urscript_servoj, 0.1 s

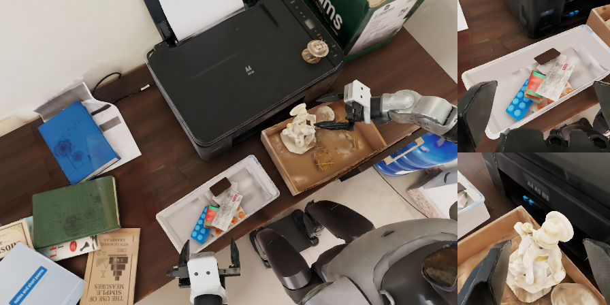R joints -43 -65 35 -9 64 30 22, 333 -88 147, 50 70 -50, 81 -58 -1, 61. L joints 17 41 71 -47 -17 74 -80, 168 274 180, 76 -32 -57, -37 -93 3, 81. Camera 165 225 763, 26 -11 -96, -42 -91 -1
servoj([-0.7502, -1.1405, 0.6057, -0.1537, 1.1096, 0.5209, 0.3778]) # right
rq_move(64) # right
servoj([0.2940, 0.7098, 1.2316, -0.8213, -0.2895, 1.2997, -1.4031]) # left
rq_move(0) # left

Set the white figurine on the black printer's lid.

servoj([-0.7512, -1.1197, 0.6183, -0.1392, 1.0901, 0.5117, 0.3793]) # right
rq_move(62) # right
